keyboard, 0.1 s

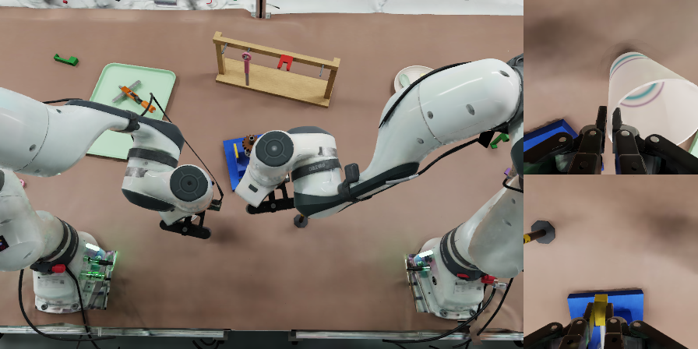R 17 949 430, -5 97 22, -98 -1 -18, 13. L -160 989 394, -9 96 27, -97 -14 18, 6. Camera 1100, 2 90 44, 100 -2 0

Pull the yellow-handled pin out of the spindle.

R> d5 r1 w5 e8 j1 x13 L> f3 x6
